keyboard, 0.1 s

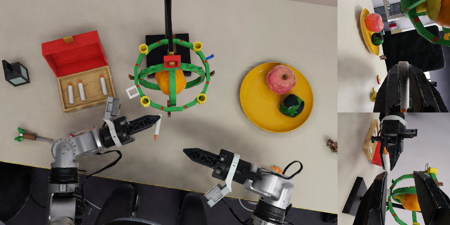R 45 696 82, -92 13 37, -18 -98 -11, 29. L -30 719 161, 94 -8 34, -1 -98 -20, 10. Camera 828, 0 97 24, 100 0 0

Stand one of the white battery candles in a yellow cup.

R> x1 L> d3 r1 s4 e1 l1 x10
